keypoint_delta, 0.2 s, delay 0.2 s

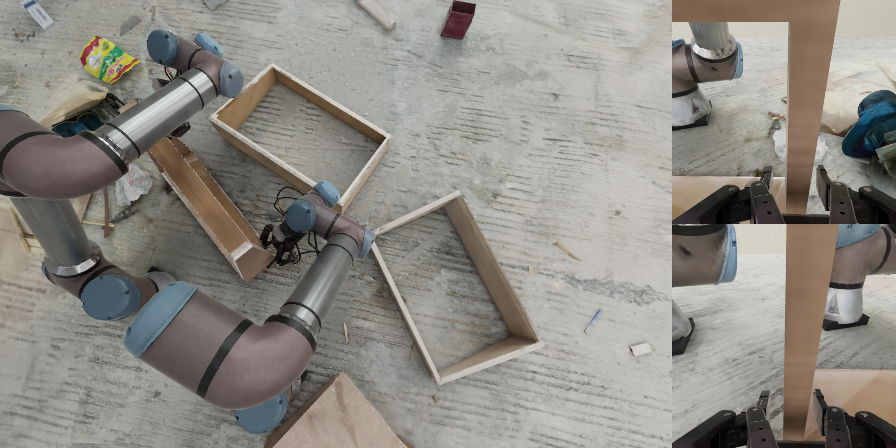R -221 964 79, -65 53 -55, -65 0 76, 45. L -540 873 460, -65 53 -55, -64 0 76, 46. Camera 1038, 0 98 19, 100 0 0

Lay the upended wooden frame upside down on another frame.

R491507492483500518515500482 L489506491515500482484500519
